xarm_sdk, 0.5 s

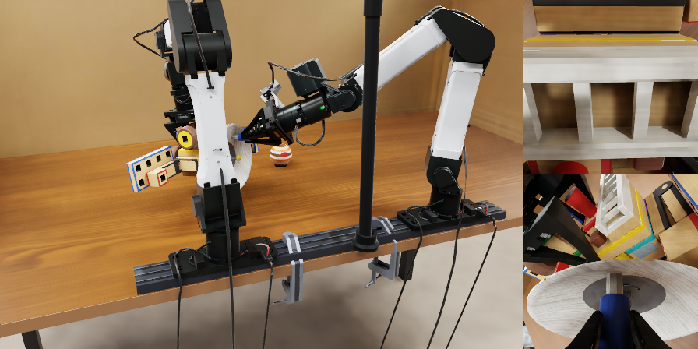R 234 127 172, 44 78 -45, 39 -62 -69, 17. L 290 236 145, -15 -10 -98, -74 -65 18, 63. Camera -722 420 517, 87 -30 -40, -33 -95 -1
right.set_servo_cartesian([234.3, 127.0, 172.4, -123.1, -34.9, -9.1])
right.set_gripper_position(150)
left.set_servo_cartesian([290.5, 236.3, 145.2, 169.4, 1.3, -48.7])
left.set_gripper_position(562)

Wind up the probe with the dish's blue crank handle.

right.set_servo_cartesian([178.2, 164.2, 143.3, -126.9, -32.4, -4.3])
right.set_gripper_position(0)
left.set_servo_cartesian([289.9, 224.3, 148.5, 167.0, -1.4, -47.4])
left.set_gripper_position(203)
